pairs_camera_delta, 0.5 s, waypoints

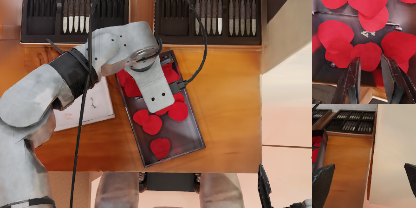R 220 103 576, -12 -91 40, 99 -13 1, 82. L -21 -60 688, 5 18 98, -91 41 -3, 21. Camera 709, -2 -10 -99

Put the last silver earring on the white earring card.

R: position x=+0 y=+0 z=+0 | L: position x=+37 y=+34 z=+3 rotation rx=-2.9 ry=+1.8 rz=-0.6 grip=-21
